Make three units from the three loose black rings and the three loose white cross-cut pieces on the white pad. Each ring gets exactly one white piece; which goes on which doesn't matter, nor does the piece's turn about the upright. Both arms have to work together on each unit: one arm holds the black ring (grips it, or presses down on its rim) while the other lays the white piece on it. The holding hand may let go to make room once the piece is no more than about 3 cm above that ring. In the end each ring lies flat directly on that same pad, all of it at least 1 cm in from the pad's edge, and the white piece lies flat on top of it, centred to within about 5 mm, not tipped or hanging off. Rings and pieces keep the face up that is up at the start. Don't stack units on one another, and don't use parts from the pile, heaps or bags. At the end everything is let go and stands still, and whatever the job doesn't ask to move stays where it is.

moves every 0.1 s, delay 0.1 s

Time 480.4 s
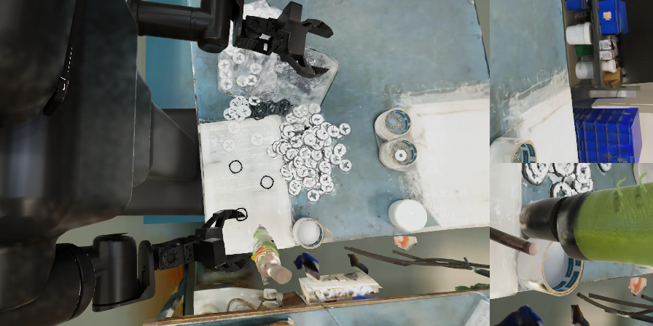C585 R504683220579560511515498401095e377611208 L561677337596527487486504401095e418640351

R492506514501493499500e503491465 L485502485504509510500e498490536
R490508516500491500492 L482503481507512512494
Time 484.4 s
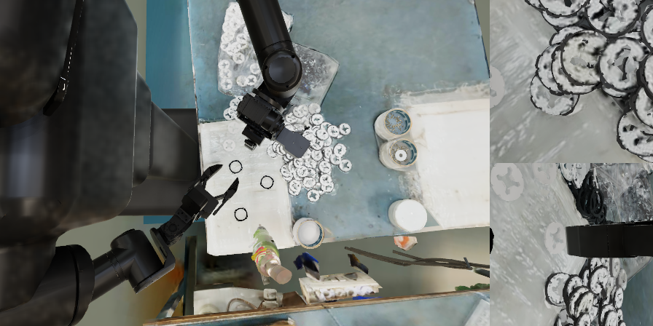C585 R489702263555551566577500436054e395621188 L508703286501600499444500417048e490617360

R513514515 L501519501
R508513509 L500515500
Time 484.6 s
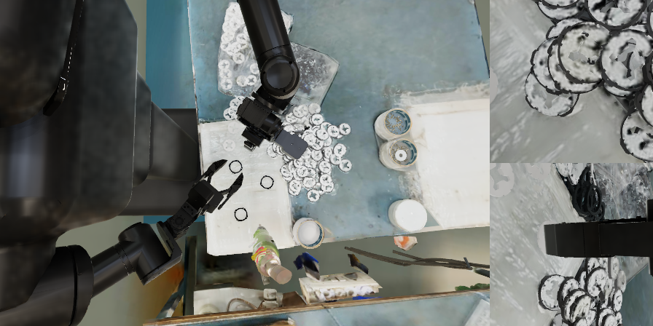C585 R491704265556550566577500436054e397623190 L508706286502600500443501418048e491617360

R505510505 L498512500
R502505502501500500474 L499507500501500501478
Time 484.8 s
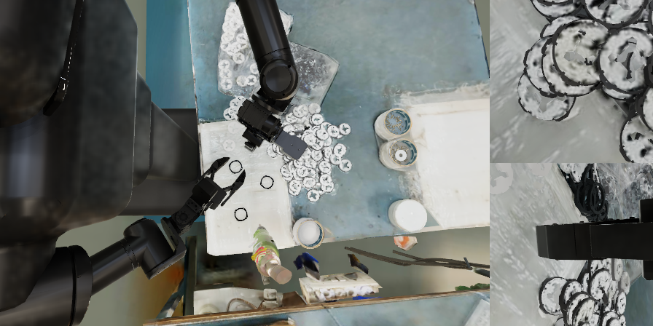C585 R493707267555551566577500436054e398625192 L509709286502600500443501418048e490618359

R500502501501500500474 L498503500501500501478
R500500500500500500480 L498501500500501501482
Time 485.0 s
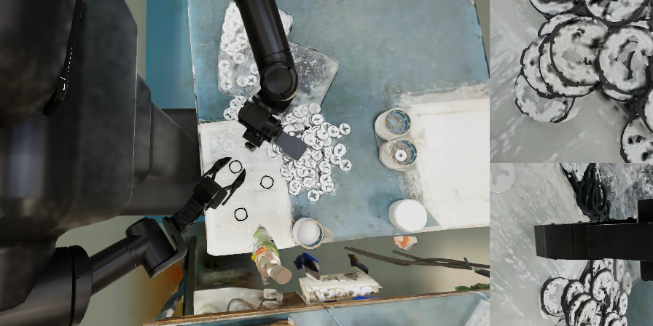C585 R493708267555550566577500436043e399626193 L508710286501600500443501418039e491618358

R500500500500500500491 L499500500500501500491
R500500500500500500491 L500500501500500500491
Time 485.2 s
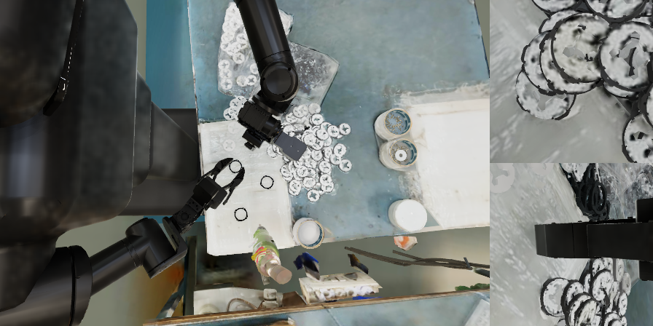C585 R493708267555550567577500436037e399626193 L508710286501600500443500418035e491618358

R500500500500500500491 L500501501500500500491
R500493500 L500493501
R500485500 L500485500
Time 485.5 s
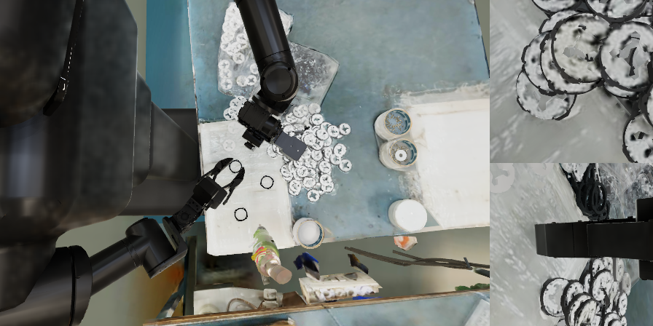C585 R493707267555550567577500436037e399625192 L508709286500600500443500418035e491618358

R506482509500499500490 L501478500
R511484516500498500490 L501475501
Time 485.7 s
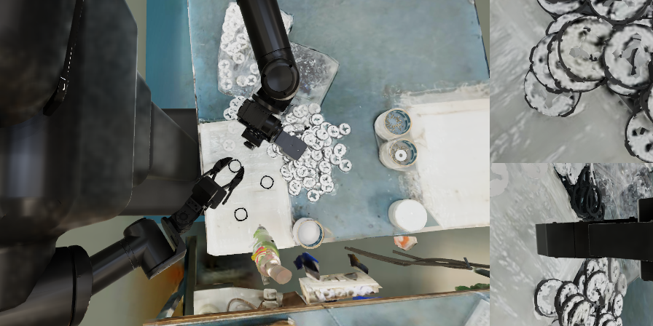C585 R493704268554551567577500437037e398625192 L507705286500600500443500418035e491617360

R517488526501497499490 L497473502
R519493530501497499490 L493474502
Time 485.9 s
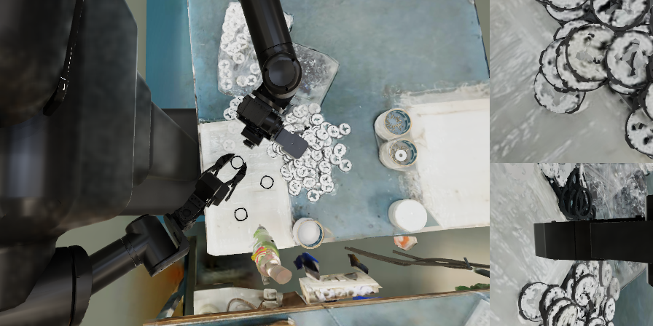C585 R495702271553551567578500438037e399626193 L507701287500600500443500418035e491616361

R515496524501497500490 L493481500e507487508
R511502519 L497491500e510486503
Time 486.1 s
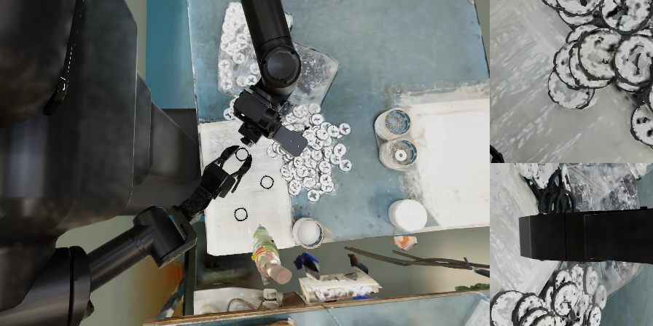C585 R498701277552550569580500440037e402629195 L505696287500600500443500418035e492614363

R510506516500498500490 L501498501
R509506515
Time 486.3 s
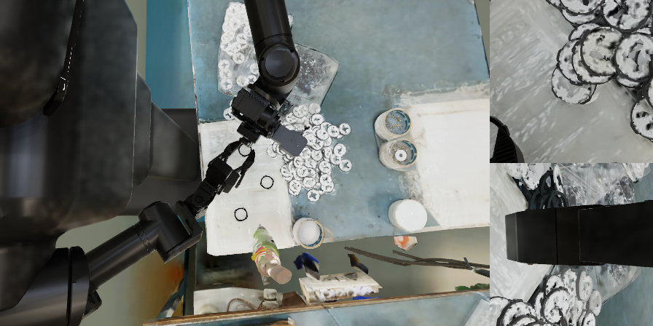C585 R501702281551550570581500441037e405632198 L505695287501600500443500418035e493612364

R508505511500498500490
R505504510 Le507491499
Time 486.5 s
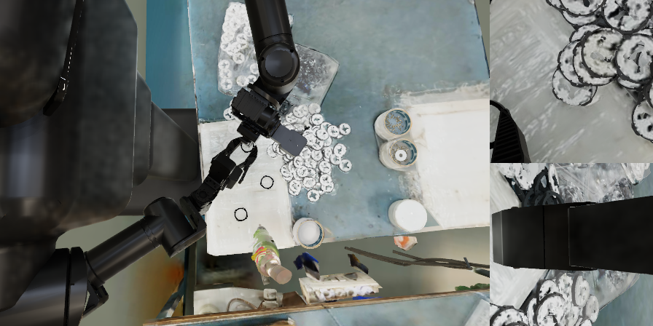C585 R502703283550550571582500442037e406633199 L505695287501600500443500418035e494611364

R503506505 Le509489499
R501507502e508502496 L501499501
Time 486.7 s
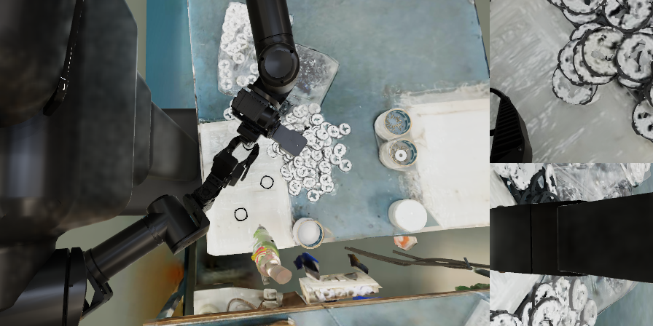C585 R503704285549550571582500443037e408634200 L505695287500600500443500418035e495610364

R501508500e508502495
R500507500
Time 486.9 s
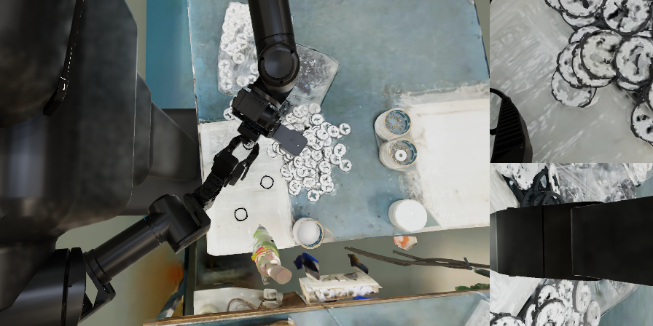C585 R503706285549550571582500443037e410634199 L505695287501600500443501418035e496609364

R500508500
R500505500 Le506491499
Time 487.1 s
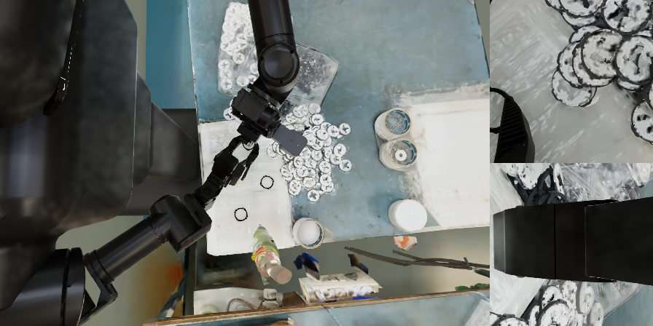C585 R503707285549550571582500443037e410635199 L505695287501600500443500418035e496608364

Le506491499
L502499501
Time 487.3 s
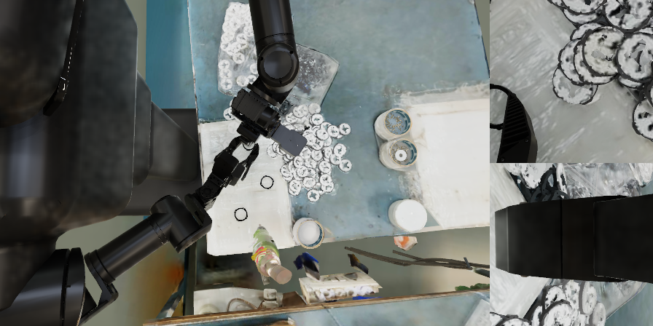C585 R503708285549550571582500443037e411635199 L505695287501600500443500418035e497607364

hold
hold
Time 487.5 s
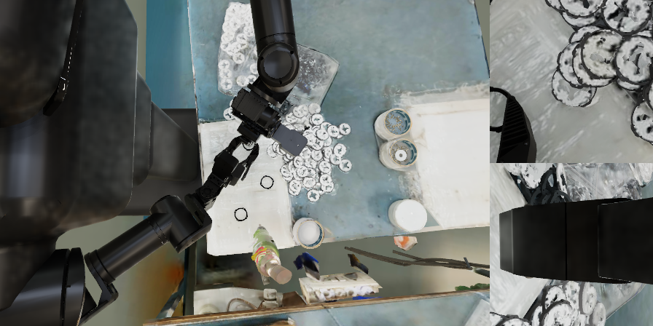C585 R503708285549550571582500443037e411635199 L505695287501600500443500418035e497606364

hold
R500501500500500500507 L500510501500500500507
L500519503
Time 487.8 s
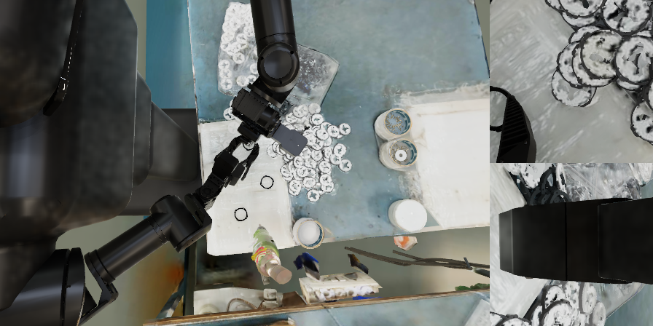C585 R503708285549550571582500443037e411635199 L506696287501600499443500418035e497607363

L497526502
L495528498
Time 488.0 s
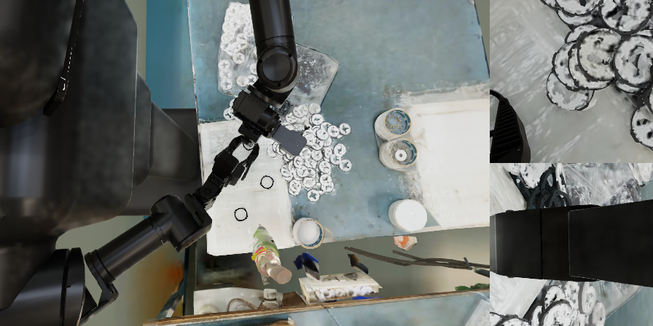C585 R503708285549550571582500443037e411635199 L506699287501600500443500418035e497608363

L492522493
L491515491
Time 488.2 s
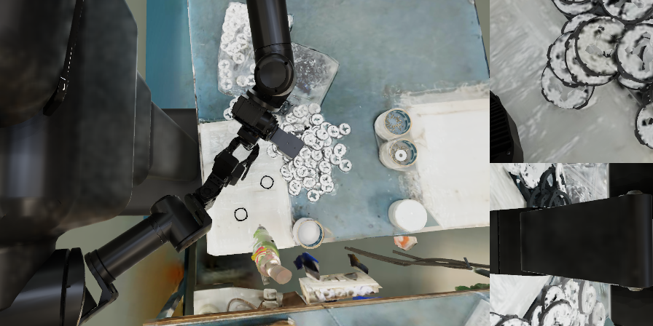C585 R503708285549550571582500443037e411635199 L505704286501600500443500418035e496610361

Re504500495 L492508490
Re504500494 L493506492
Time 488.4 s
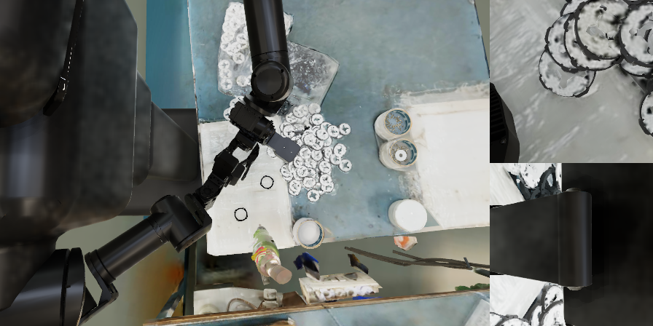C585 R503708285550550571582500443037e411635199 L503707284501600500443500418035e496612359

L496504497
L498503500
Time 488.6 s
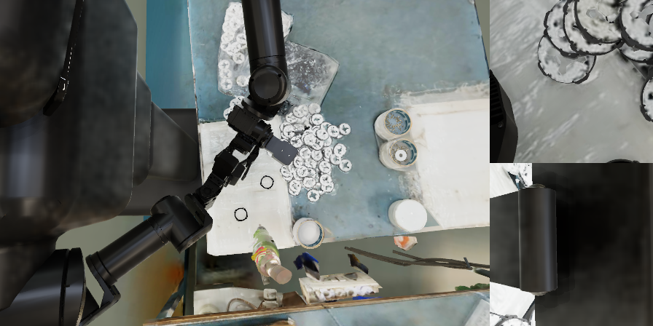C585 R503708285549550571582500443037e412635198 L502707283501600500443500418035e495612358

L500503501
L500503501
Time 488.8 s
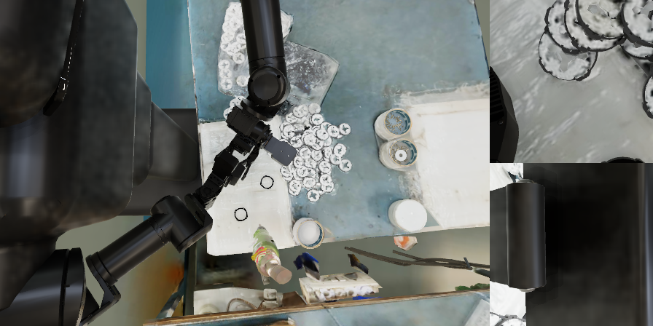C585 R503708285549550571582500443037e412635198 L502708283501600500443500418035e495613357

R500500499500500500516 L499502500501500500517
R500500500500500500516 L499501500501500500517
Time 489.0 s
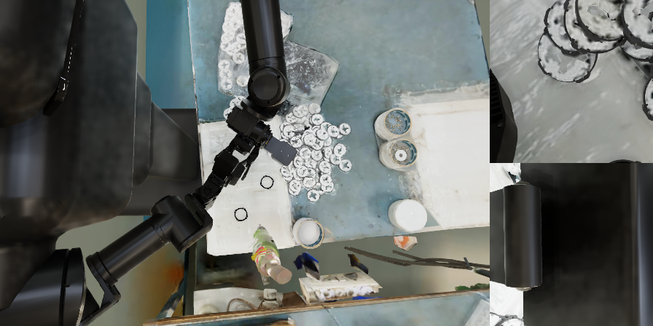C585 R503708285549550571582500443038e412635198 L502708283501600500443500418037e495613357

R500500500500500500512 L500501500500500500514
R500499500500500500505 L500501501500500500506
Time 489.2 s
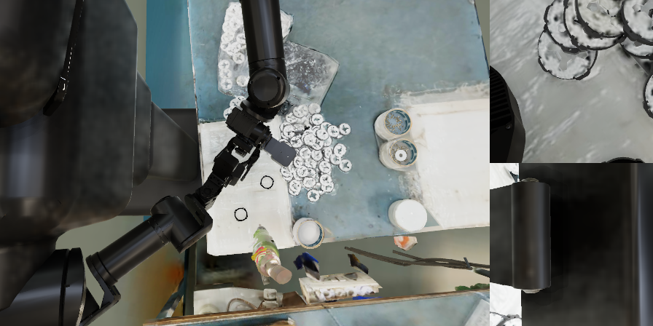C585 R503708285549550571582500443049e412635198 L502708282501600500443501418048e495613357

hold
L500501502
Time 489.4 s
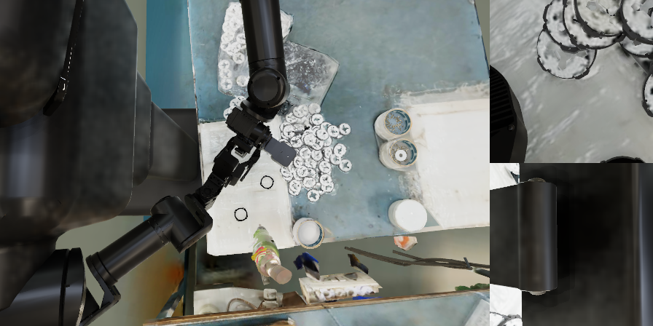C585 R503708285549550571582500443051e412635198 L502708282501600500443500418051e495613357

L500501502
L500501502
R498492498 L500493502
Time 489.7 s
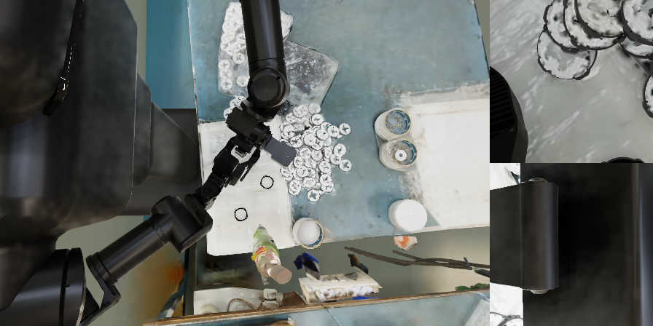C585 R503708285549550571582500443052e412635198 L502708283501600500443501418051e495613357

R496485495 L501484502
R493480488 L506473504
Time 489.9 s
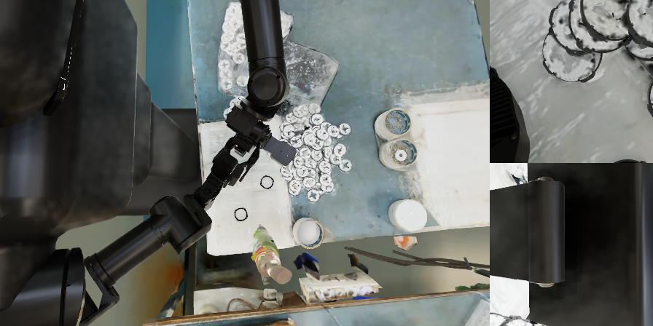C585 R502707284549551571582501443052e411634196 L501707283500600501443501418051e495612358

R489480482 L510467508
R491486485 L509474507
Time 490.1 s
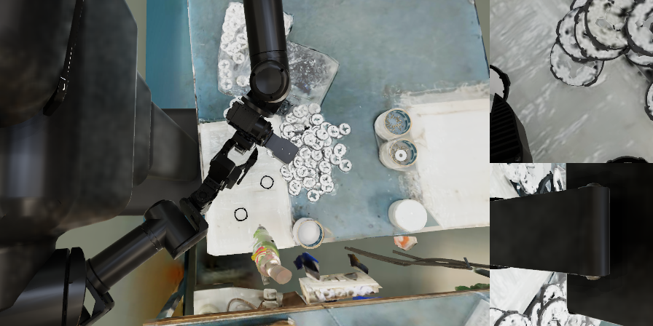C585 R499702280549551571582500443052e408631193 L503700285500600501443501418051e496609361

R500490479500505499500 L506487502
R507490470500510499500 L502496500
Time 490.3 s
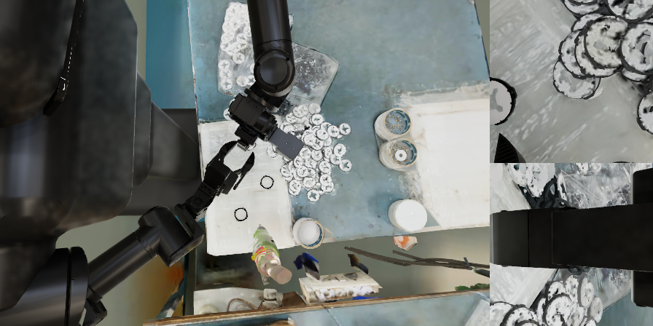C585 R499700277551550570581500441052e405628191 L504697286500600500443501418051e497608362

R507493473500509500500 L501498500
R510495474501508500500 L491496497500499500496e503496501
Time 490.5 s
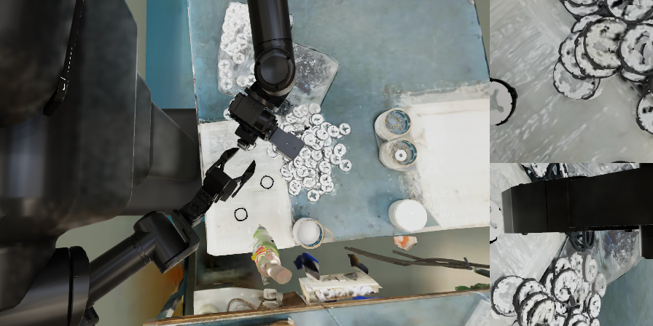C585 R500700272555551567577500436052e403627190 L504697286500600500443501418051e497608362

R515497469500510499500 L481494494e502497501
R516498467499511499500 L477495494
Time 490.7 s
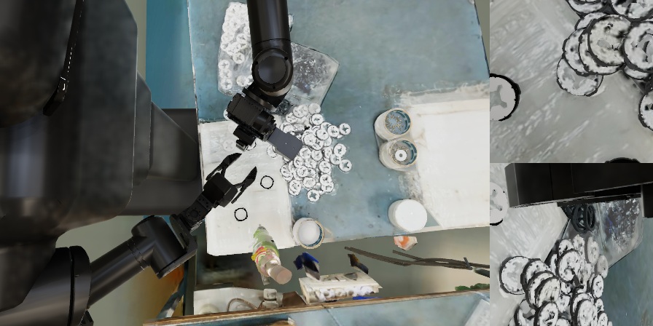C585 R502699267558551564573501432052e402626189 L502696285501600501444501417050e497607362

R510498479500507499500 L484497496
R509499484501506499500 L484501496
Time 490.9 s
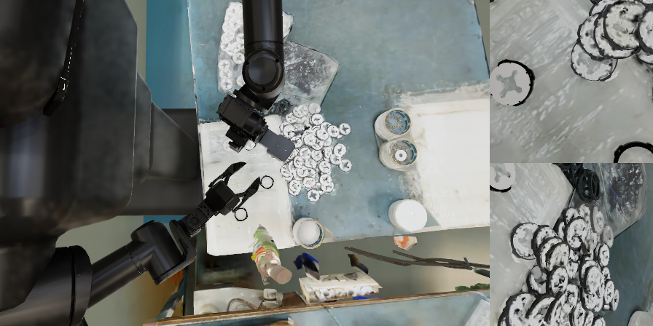C585 R504699261562551559569500427052e400625189 L498695284501600501443501418049e497607362

R510501484501506500500 L484504496
R509502484500506500500 L482505496e502499496
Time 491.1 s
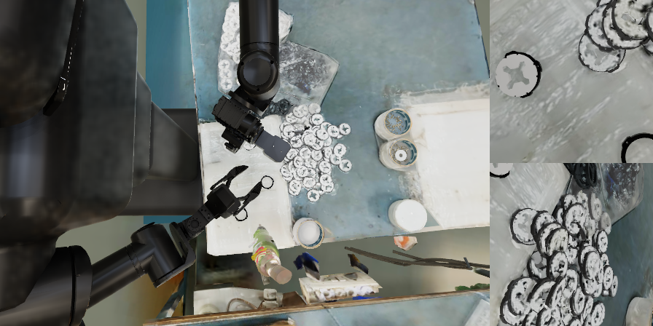C585 R506699257565550557565501424052e400625189 L494696284501600501444501417048e496608362

R508501486500505499500 L485504496e504496496
R506501489500504500500 L490502497
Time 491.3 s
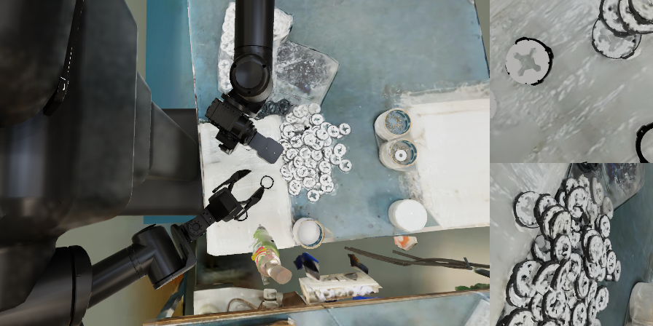C585 R508700255567550554563500422052e400625190 L491697283500600501444501417048e497609362

R506501491500503500500 L492502497
R506499492500503499500 L492502497
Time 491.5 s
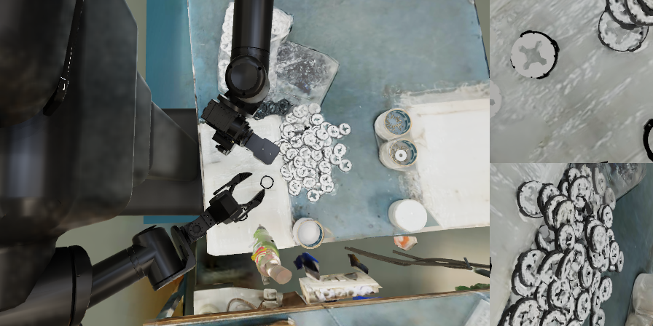C585 R508700253568551553561501421052e399625190 L490697283501600501444501417048e497608361

R505499492500503499500 L492502497
R505500492500503500500 L492502497e505495496
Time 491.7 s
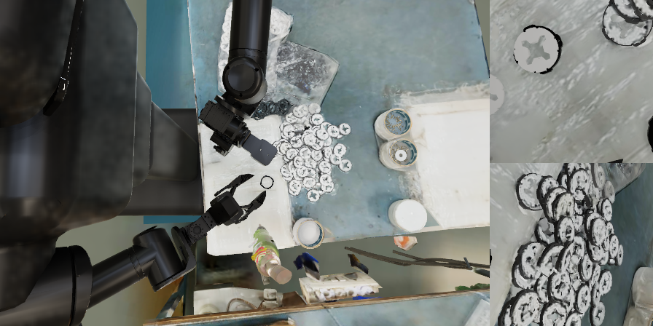C585 R509700252569551552560500420052e399625190 L489698282501600501444501417048e497609361

R505500493500503500500 L493501498e507493495
R504500496 L497500499
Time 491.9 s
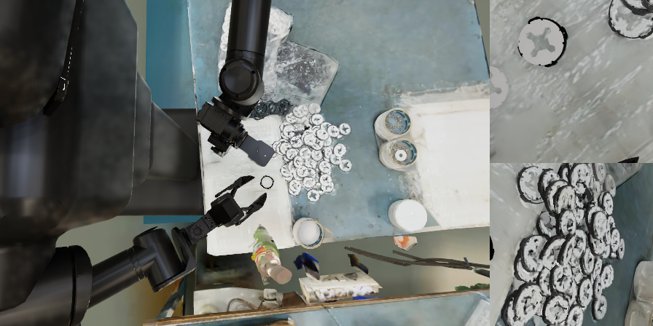C585 R510700250570551551559500419052e399625190 L487698282500600501444501417048e497609360

R502499498
R501499499
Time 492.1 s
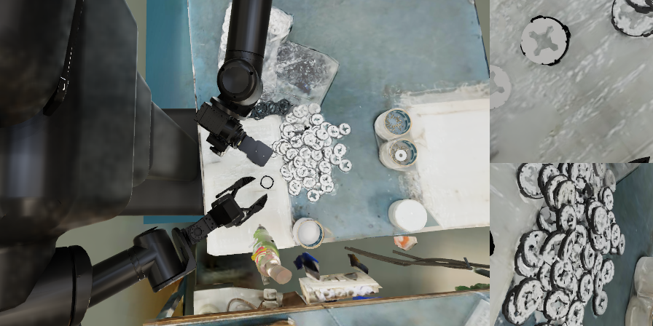C585 R510700250570551550558500419052e399625191 L486699282500600501443501418048e498608360

R502499499
R502499499
R502498499
R502498499
R502498499
R502498500
R502498500
R502499500
R502499500
R502498500
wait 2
R508503505 L500508500
R515507509 L500517500
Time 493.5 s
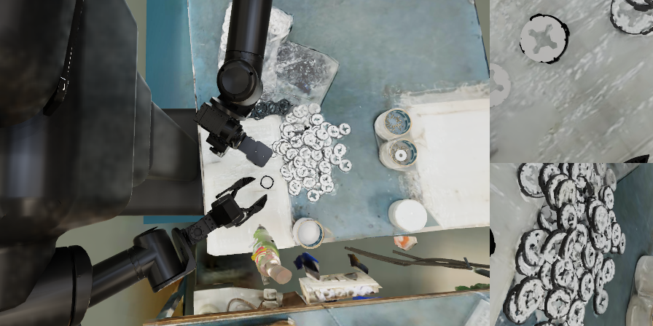C585 R510701250570551550558500418052e399625191 L487699281501600500443501418048e498608359

R517513512 L499524502
R517517513 L498526503
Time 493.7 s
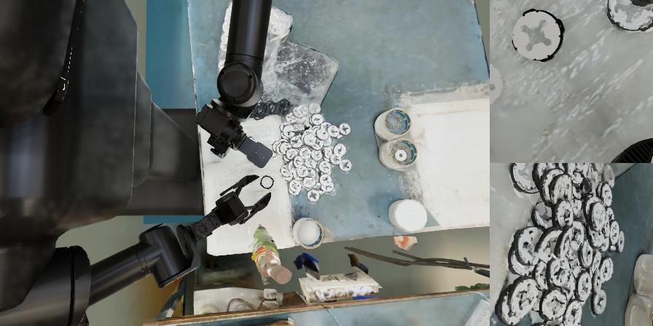C585 R514703252571551549557500418052e403629193 L487704281501600500443500418048e497609358

R511515510 L498521502
R506510506 L499515502
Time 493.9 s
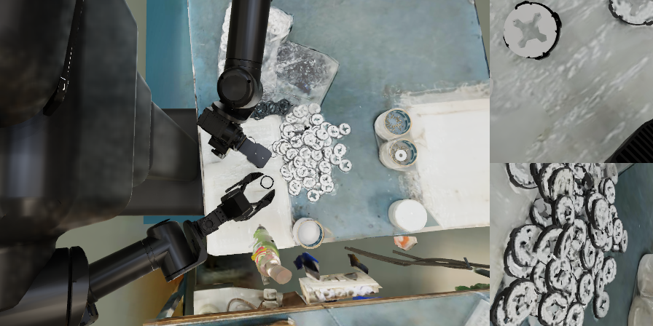C585 R517706254571551549557500418052e405630195 L487707281501600500443500418048e497611358

R502506502500500500476 L499507501500501500477
R500502502501499500476 L499503502500500500477
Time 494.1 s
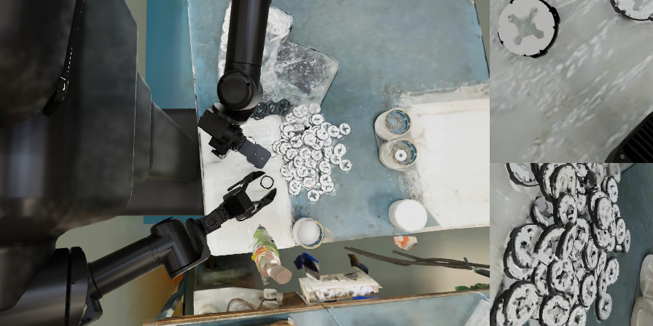C585 R518707254571551549557500418050e406632196 L486709281501600500443500418046e496611357

R500500502501499500481 L499501501500500500482
R500500501500500500490 L500501501500500500491
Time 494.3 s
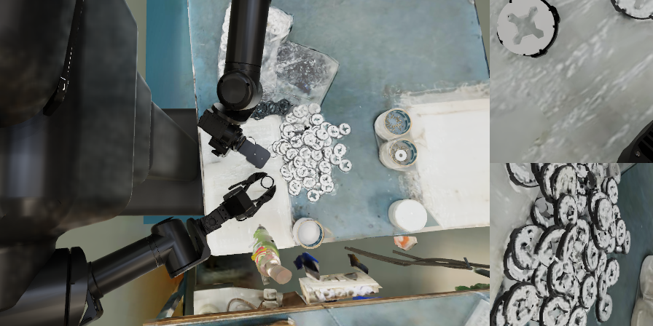C585 R518707255571550550558501418038e406632196 L486709281501600500443500418035e496612357

R500500500500500500490 L500501501501500500491
R500500501500500500490 L500501501501500500491
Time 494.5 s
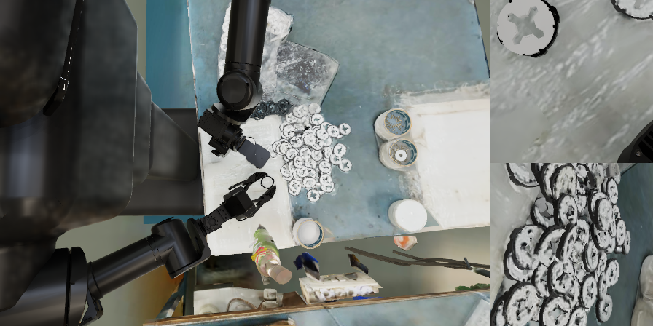C585 R518708255571550550557501418038e407632196 L486710281501600500443500418035e496612357

R500493501 L500493501
R500485501 L500486502
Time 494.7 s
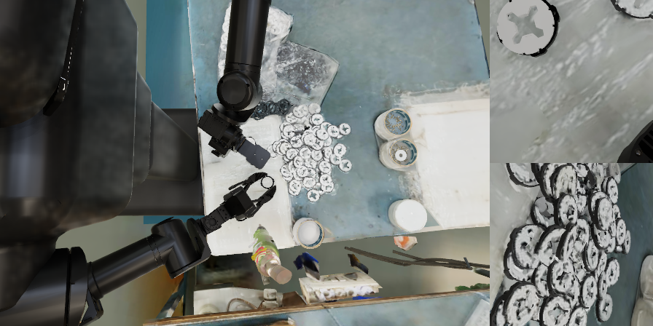C585 R518707255570551550557501418038e406632196 L486709281501600500443501418035e496611357

R494482507500496499490 L502489501
R487484514500492499490 L502496500
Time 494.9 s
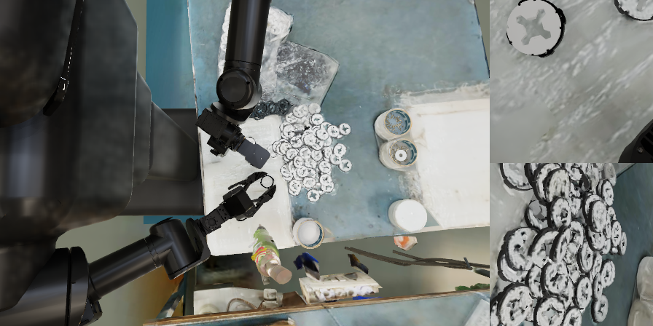C585 R517704255570551550558501419038e405631195 L486707281500600501443501418035e497611357

R479491523500489500490
R475495528500488500490
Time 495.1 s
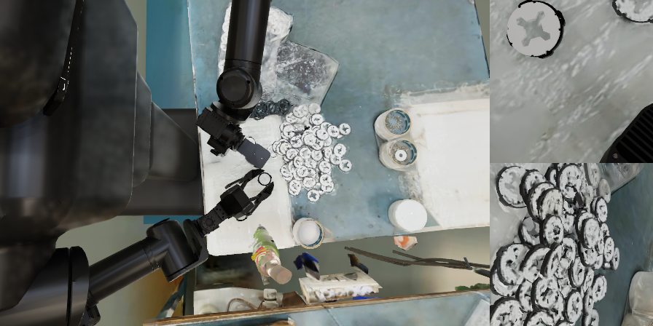C585 R514702258567550555563500422038e405629193 L486706281501600501443501418035e497610358

R481499521500491500490
R482505520501491500490 Le504495499
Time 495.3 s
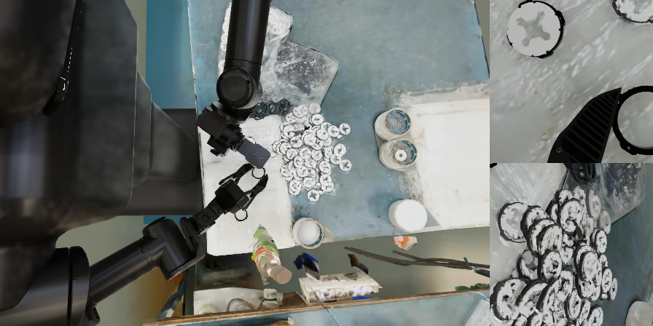C585 R509701263563551559569500427038e405629191 L486706281501600501443501418035e497610358

R480510523500488499490 Le504494499
R484510516500492500490
